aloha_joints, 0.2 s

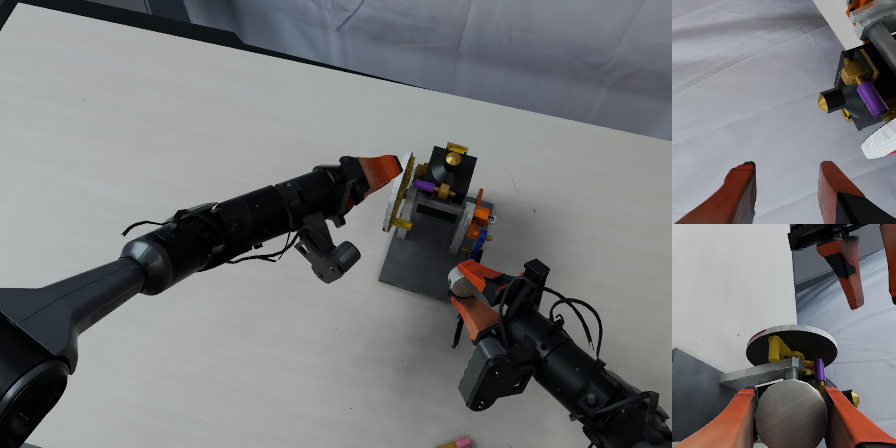R joints 3 96 -35 -65 -54 -31, 355 -117 179, 59 75 -30, 52 -6 85, 34. L joints -14 108 -62 45 -39 74, 449 6 229, 65 -74 -16, 13 32 -94, 33. Camera 68 -32 895, 41 10 -91, 25 -97 0
[-0.249, 1.892, -1.084, 0.787, -0.689, 1.291, 0.33, 0.049, 1.677, -0.614, -1.129, -0.942, -0.543, 0.35]

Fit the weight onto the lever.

[-0.259, 1.900, -1.065, 0.878, -0.742, 1.421, 0.34, 0.049, 1.677, -0.614, -1.129, -0.942, -0.543, 0.00]
